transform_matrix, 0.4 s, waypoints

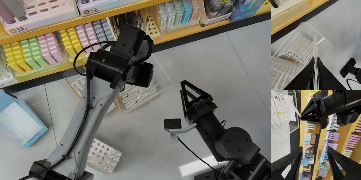R 277 -184 252, 98 15 -10, 8 16 98, 65. L 378 -102 182, 14 -43 -89, -59 -76 28, 8. Camera 150 -3 792, 30 -10 -95, -30 -95 0
right matrix: -0.167 0.078 0.983 0.277 0.974 0.165 0.152 -0.184 -0.150 0.983 -0.103 0.252; gripper: 0.065
left matrix: 0.799 -0.585 0.136 0.378 -0.485 -0.762 -0.430 -0.102 0.355 0.278 -0.893 0.182; gripper: 0.008

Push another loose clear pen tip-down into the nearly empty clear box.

right matrix: -0.166 0.077 0.983 0.277 0.975 0.164 0.152 -0.184 -0.150 0.983 -0.102 0.252
left matrix: 0.942 -0.333 0.046 0.351 -0.225 -0.726 -0.650 -0.116 0.250 0.602 -0.758 0.250; gripper: 0.000
